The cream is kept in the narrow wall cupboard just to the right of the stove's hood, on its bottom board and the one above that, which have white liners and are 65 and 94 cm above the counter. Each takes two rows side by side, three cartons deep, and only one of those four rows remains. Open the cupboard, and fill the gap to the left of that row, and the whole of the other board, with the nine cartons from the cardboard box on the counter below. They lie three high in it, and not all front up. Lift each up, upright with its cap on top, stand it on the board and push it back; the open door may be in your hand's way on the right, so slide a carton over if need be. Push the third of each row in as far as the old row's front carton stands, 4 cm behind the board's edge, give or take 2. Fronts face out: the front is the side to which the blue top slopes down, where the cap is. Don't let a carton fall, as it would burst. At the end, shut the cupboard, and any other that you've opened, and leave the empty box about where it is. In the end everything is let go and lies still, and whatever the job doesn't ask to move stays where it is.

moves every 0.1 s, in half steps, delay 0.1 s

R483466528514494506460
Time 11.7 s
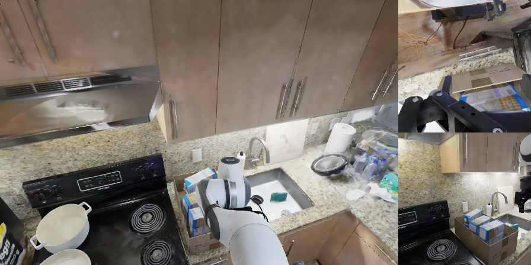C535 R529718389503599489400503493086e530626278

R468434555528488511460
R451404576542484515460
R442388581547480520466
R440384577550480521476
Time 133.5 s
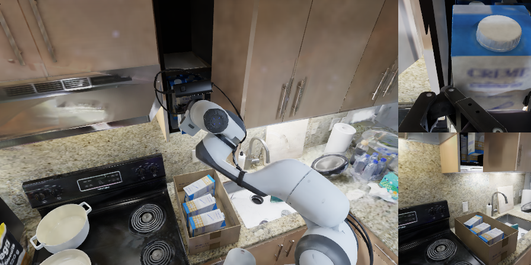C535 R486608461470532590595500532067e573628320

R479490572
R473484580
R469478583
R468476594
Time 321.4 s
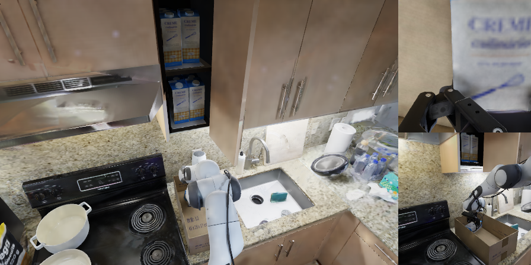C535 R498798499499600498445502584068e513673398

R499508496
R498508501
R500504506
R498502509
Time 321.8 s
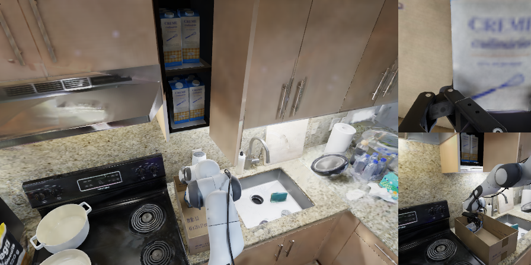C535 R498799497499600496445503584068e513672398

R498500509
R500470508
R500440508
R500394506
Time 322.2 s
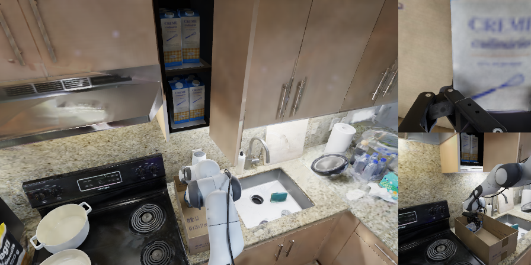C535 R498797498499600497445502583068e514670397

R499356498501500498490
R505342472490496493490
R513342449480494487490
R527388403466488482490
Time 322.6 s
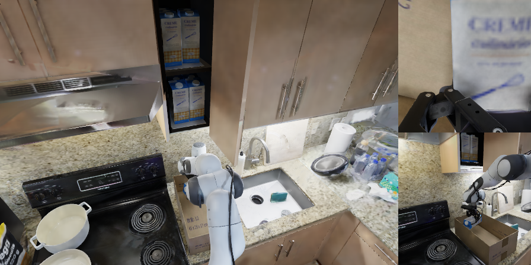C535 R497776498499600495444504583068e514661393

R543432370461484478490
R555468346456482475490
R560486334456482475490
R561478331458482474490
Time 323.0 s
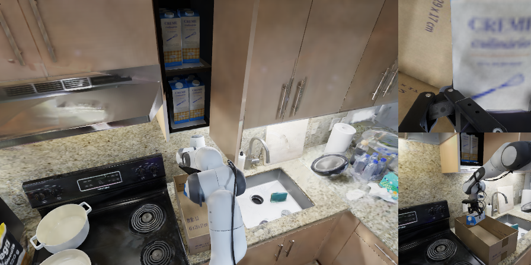C535 R501767479507596474438525575068e514651388

R559464332460480474490
R555448333461480471490
R551436334463482471490
R546428336463482471490
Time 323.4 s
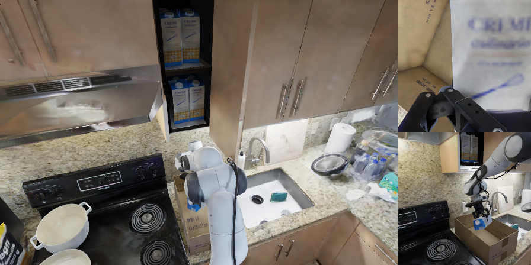C535 R507764455519587455436546561068e513644382

R542422337465484470490
R528412341464484468490
R515404346466486466490
R501396354466488466490
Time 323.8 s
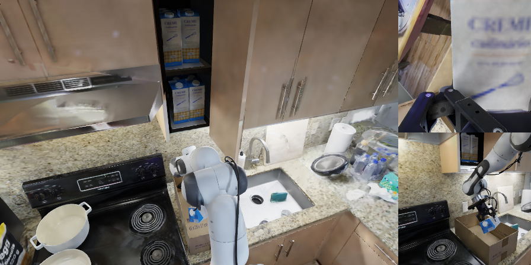C535 R508754431531574440437563545068e511637375

R490392361468490465490
R476392370469494471490
R465396375468496476490
R440410382470500488490
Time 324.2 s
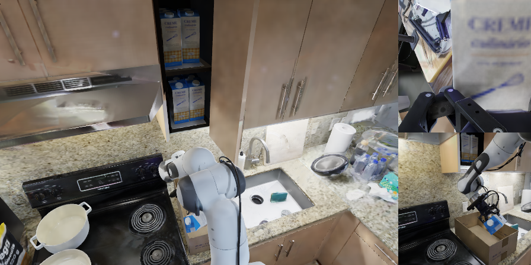C535 R503740410541558429441576527068e508632368

R417426388468504496490
R393446401469508509490
R378462413469510515490
R369480433472510525490
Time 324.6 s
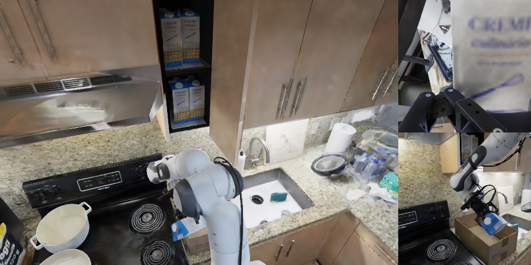C535 R486733394536548420435574516068e506630365

R363494449473510528490
R360516466474508534490
R356534484475508538490
R352552498478510539490
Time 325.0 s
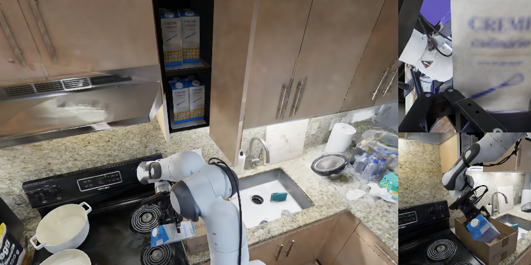C535 R465733384522544413422561511068e503633367

R348562505480510541490
R344566508481512543490
R343564509481512543490
R342564507479512545490
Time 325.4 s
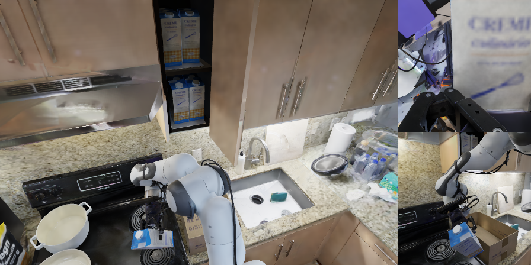C535 R442742382507540409409540511068e498641374

R341564505479514545490
R341568503479514545490
R342572500479516545490
R354584499481516543490
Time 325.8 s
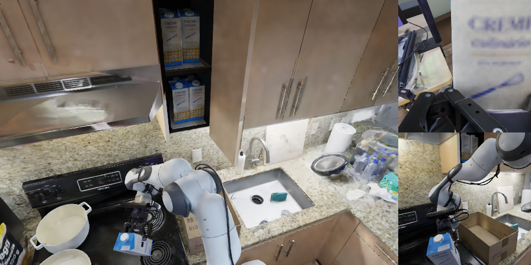C535 R419751381491533406402516515068e493653381

R366594498480516539490
R407598501484512523490
R443596505487508512490
R469580509490504503490
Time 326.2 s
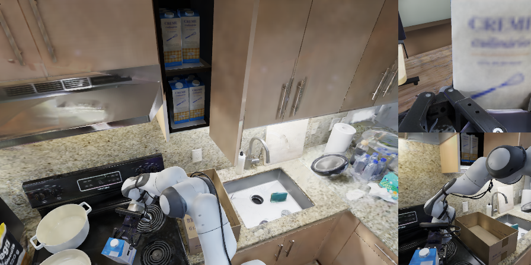C535 R405764379481525405402499520068e489667387

R482562509491504498490
R486546508493502496490
R488536503495502495490
R492532500495500495490
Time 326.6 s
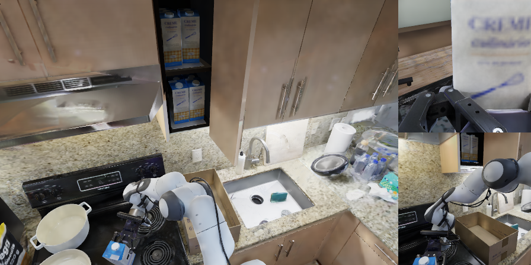C535 R403772380479523405402497521068e487675389

R493532498496500493490
R495530497496500493490
R495530497496500493490
R495530497496500493490
R495530497496500493490
R495530497496500493490
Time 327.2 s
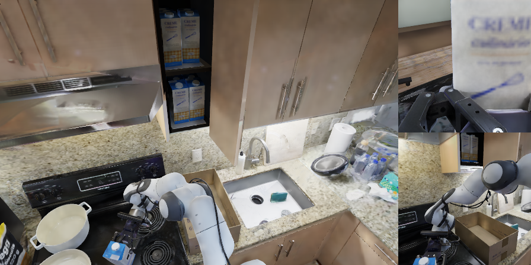C535 R403772381478523405402497521068e487677389

R495530495496500493490
R496528495498500494490
R498528492
R498528492
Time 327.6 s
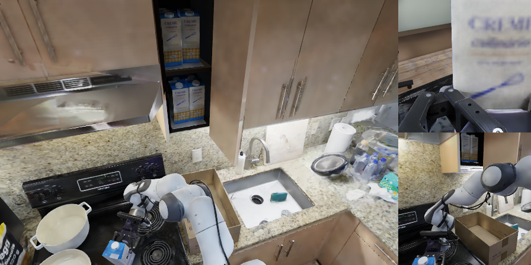C535 R402772381479521405402499521068e487678389

R500528492
R500528492
R500528492
R499514496501500498518
R498500501500502500518
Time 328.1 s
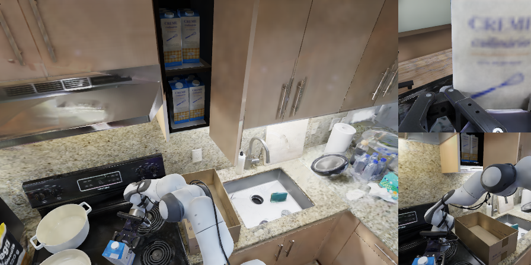C535 R402772381479521405402499521067e487679390

R505496526502502499518
R512494551502502499511
R525490574
R533488588
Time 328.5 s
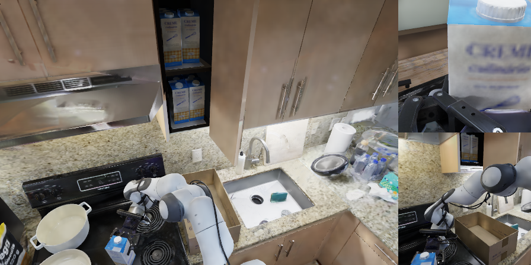C535 R401769386478521405403496522085e487680390

R532486578498500492500
R530488564497498488500
R525502539497496488500
R520514519499496490500
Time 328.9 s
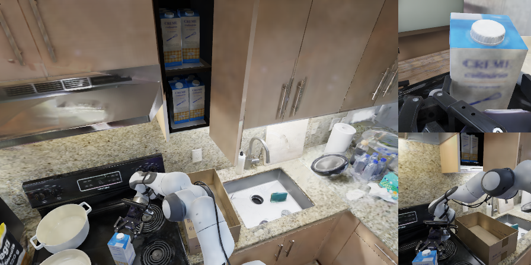C535 R404763397477519405403496523085e489683392

R517522508501498489500
R515524502501498489500
R516522500501498489500
R516522500501498489500
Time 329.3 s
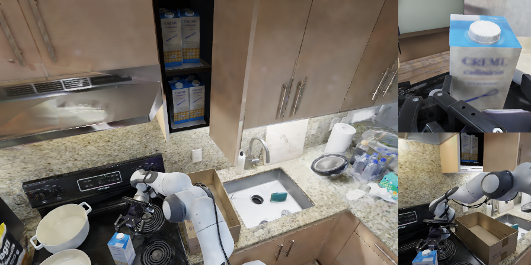C535 R404764398477519405403497523085e489685392

R513518501502498491500
R509512502
R505506503
R502502501
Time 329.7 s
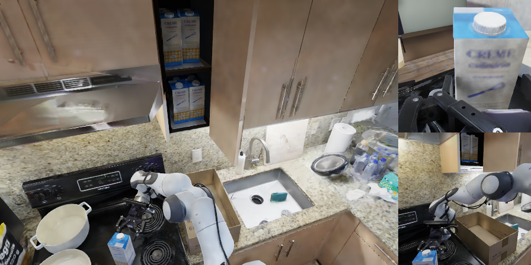C535 R406766398479520404402500522085e489686392

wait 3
R501504504496500501500
R500510508492500502500
R497514513488500503500
R496520516485502504500
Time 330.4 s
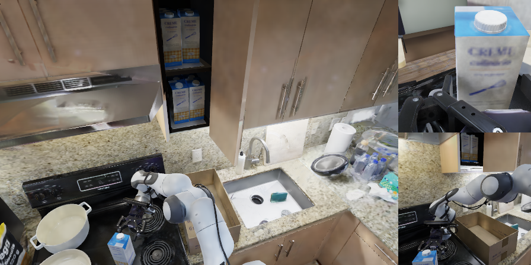C535 R407766398479519404402501521085e489689393

R490518501483502505500
R485512483483502505500
R478504473483504507500
R474494466483504507500
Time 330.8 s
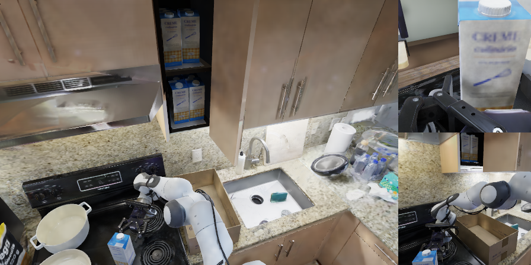C535 R407770397480512403402502520085e489696393

R476490467485504506500
R478488467485504506500
R482488466485504504500
R484488465485504504500
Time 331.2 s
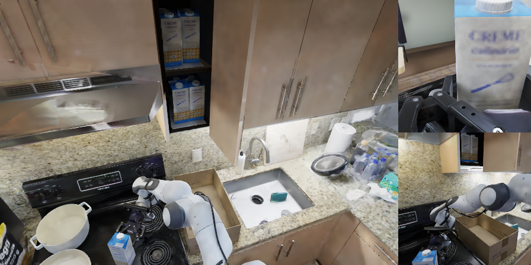C535 R405771393480508402402501520085e488698392

R485488467485504504500
R485488469487506506500
R487486477489506505500
R489486484491506505500
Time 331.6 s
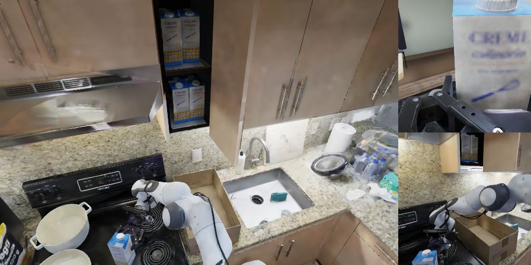C535 R404771389481503402402502519085e488699392

R489488491493506506500
R490488494495506505500
R490488494495506505500
R490488494495506505500
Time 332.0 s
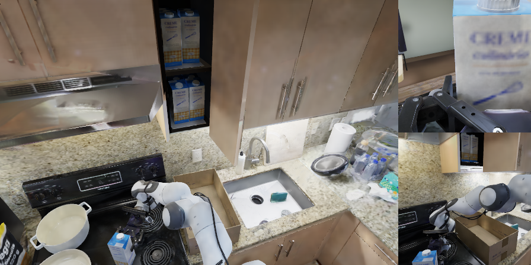C535 R404770388480502402402502520085e488699392

R493490496497506505500
R496492499
R499496502
hold
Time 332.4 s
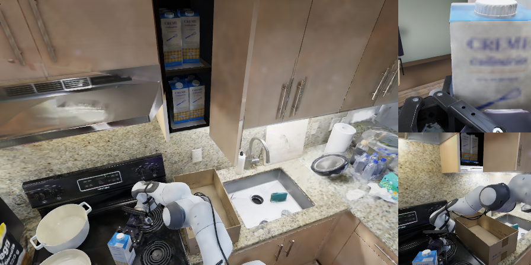C535 R403769387478499402402501522085e488698392

hold
hold
hold
hold
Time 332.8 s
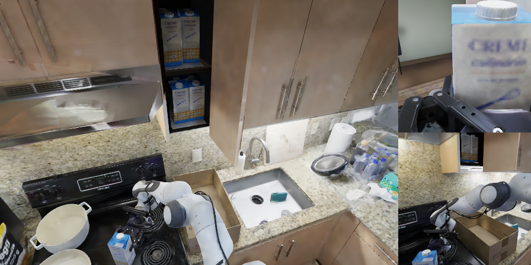C535 R403769388477500403403500523085e489697393

hold
R499504498
hold
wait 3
R498502501500498500460
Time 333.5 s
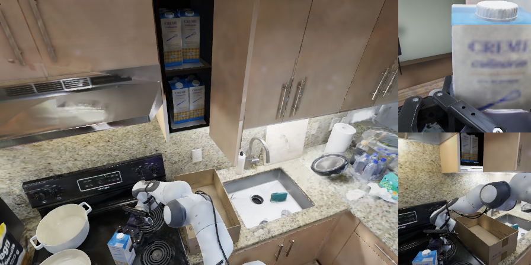C535 R403769388477500403403500523085e489696393

R498502501500498500460
R498502501500498500460
R498502501500498500460
R500502500500498500460
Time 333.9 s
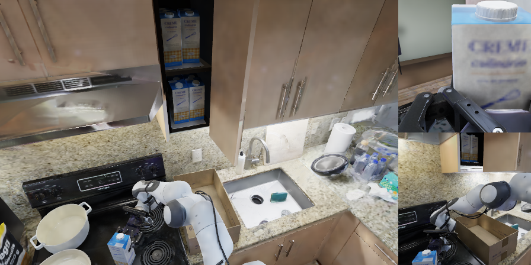C535 R403769388477500403403500523069e489696393

R499502498500498500460
R499502498500498500460
R499502498500498500460
hold
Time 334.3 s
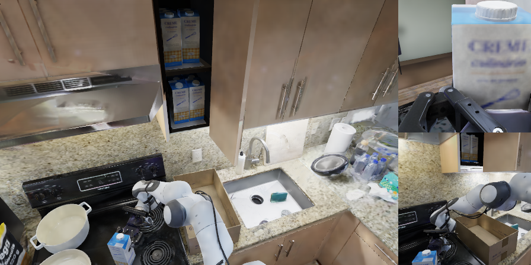C535 R403769388477500403403500523068e489695393

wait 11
R499482498
R499462498
R502422499498502501490
R504380501496506501490
R519334507490518503490
R522344506487518504490
R540326508483526505490
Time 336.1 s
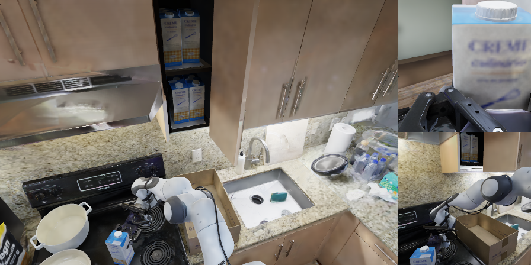C535 R402759389473501404404500527068e492686393

R552318506479534506490
R543350498481528507490
R549340497479534508490
R550330494479538508490
